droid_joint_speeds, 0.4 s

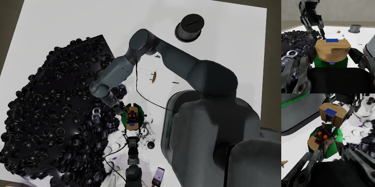R joints 0 59 -65 71 19 20 -72, 346 -37 217, -49 43 -76, 66 75 1, 33. L joints 3 -38 103 -93 -44 -43 1, 285 25 235, 20 -94 -27, -98 -21 0, 84. Camera 246 -89 1187, 2 -12 -99, -99 -16 0

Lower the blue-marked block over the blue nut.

[0.10, 0.03, -0.17, 0.00, 0.05, 0.01, 0.08, 0.67, 0.24, 0.03, -0.31, 0.08, 0.05, 0.08, 0.13, 0.57]
